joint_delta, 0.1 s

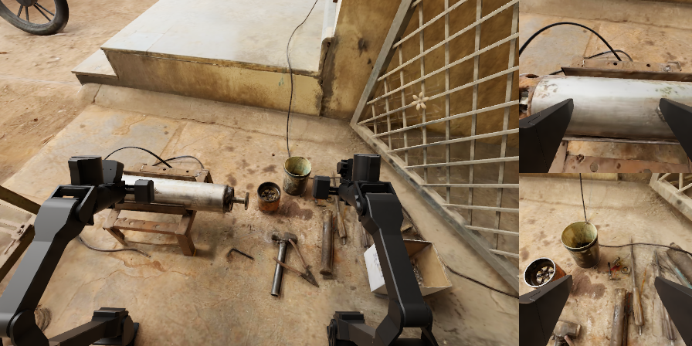R joints 0 74 77 -46 0 4, 362 -307 270, 73 1 -69, -4 -100 -6, 86. L joints -1 69 73 -45 0 0, 346 302 272, 75 -3 -66, -3 -100 0, 86. Camera -68 -68 863, 62 0 -78, 1 -100 1

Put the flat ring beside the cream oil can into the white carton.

R495566554463504590501
